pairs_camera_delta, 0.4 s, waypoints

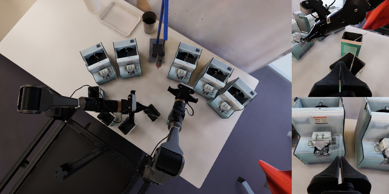R 217 -60 910, 35 -66 67, 91 41 -6, 2. L 0 56 825, 90 8 43, -2 99 -16, 0. Camera 989, 1 -17 -98

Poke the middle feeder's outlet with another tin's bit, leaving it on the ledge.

R: position x=+1 y=-11 z=+11 rotation rx=+0.2 ry=+0.3 rz=+0.9 grip=-2 | L: position x=+0 y=+0 z=+0 rotation rx=+0.0 ry=+0.0 rz=+0.1
